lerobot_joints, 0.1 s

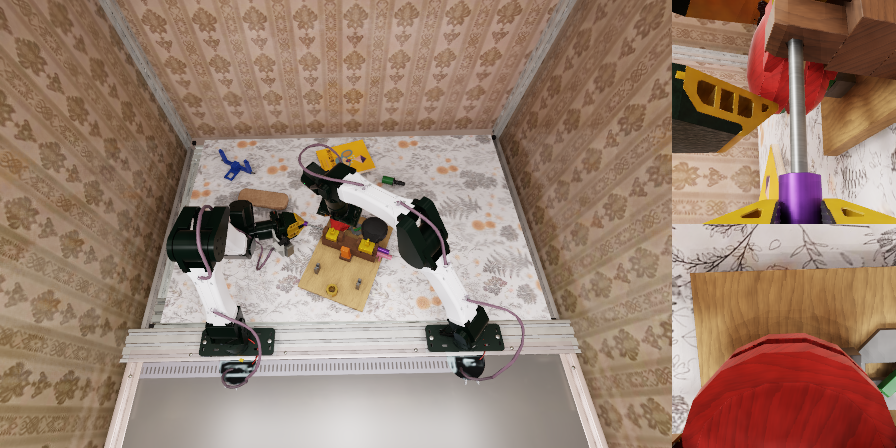R joints 47 134 121 -71 12 69, 352 18 79, 21 -8 -97, -38 -92 -1, 68. L joints -2 111 32 51 69 105, 333 142 74, 28 -94 -18, -26 10 -96, 14. Camera -169 16 958, 49 2 -87, -1 -100 -3
{"right_j1.pos": 46.8, "right_j2.pos": 133.6, "right_j3.pos": 120.7, "right_j4.pos": -71.4, "right_j5.pos": 11.9, "right_j6.pos": 68.8, "right_grip.pos": 73, "left_j1.pos": -1.7, "left_j2.pos": 111.4, "left_j3.pos": 32.0, "left_j4.pos": 50.8, "left_j5.pos": 69.3, "left_j6.pos": 104.9, "left_grip.pos": 15}

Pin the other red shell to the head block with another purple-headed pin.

{"right_j1.pos": 46.8, "right_j2.pos": 133.6, "right_j3.pos": 120.7, "right_j4.pos": -71.4, "right_j5.pos": 11.9, "right_j6.pos": 68.8, "right_grip.pos": 29, "left_j1.pos": -2.8, "left_j2.pos": 111.1, "left_j3.pos": 30.9, "left_j4.pos": 53.4, "left_j5.pos": 68.1, "left_j6.pos": 103.1, "left_grip.pos": 11}
